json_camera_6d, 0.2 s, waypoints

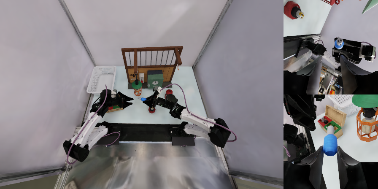R 25 44 799, -92 -30 25, 39 -62 68, 25. L -81 49 794, 79 -18 58, 21 -82 -53, 37. Camera 961, -2 -50 -86
{"right": {"position": [0.025, 0.044, 0.799], "rotation": [0.055, -0.723, -0.689, 0.386, -0.621, 0.682], "gripper": 0.025}, "left": {"position": [-0.081, 0.049, 0.794], "rotation": [-0.574, -0.540, 0.616, 0.207, -0.823, -0.529], "gripper": 0.037}}

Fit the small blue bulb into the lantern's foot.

{"right": {"position": [0.047, 0.060, 0.840], "rotation": [-0.128, -0.882, -0.454, 0.605, -0.432, 0.669], "gripper": 0.000}, "left": {"position": [-0.060, 0.061, 0.813], "rotation": [-0.585, -0.614, 0.529, 0.217, -0.747, -0.628], "gripper": 0.070}}
